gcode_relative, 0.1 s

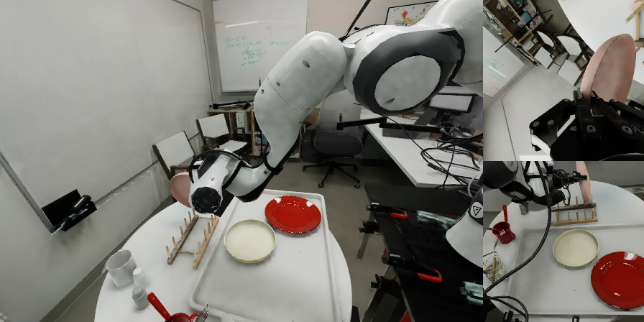R 803 -125 263, 49 -79 -37, 46 60 -66, 13. Camera 424 460 670, 30 -84 -44, -95 -30 -7

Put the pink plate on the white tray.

G91 G1 X-0.4 Y0.3 Z-0.8 A0.0 B0.0 C0.0 S0.1
